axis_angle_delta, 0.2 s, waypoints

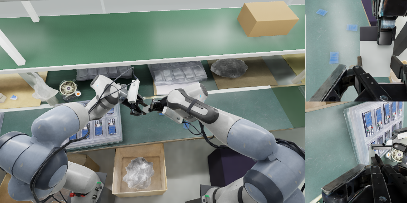R 401 60 308, -1 71 -71, 0 71 71, 4. L 410 95 282, 1 -71 -71, -100 -1 0, 53. Camera -99 19 1221, 52 3 -85, 11 -99 3

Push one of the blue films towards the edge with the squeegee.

right position: -0.1 -0.1 0.1; rotation: 0.79 -0.14 0.59 0.1; gripper: 0.0
left position: -0.2 0.0 0.0; rotation: 0.01 0.05 -1.00 0.5; gripper: 8.1
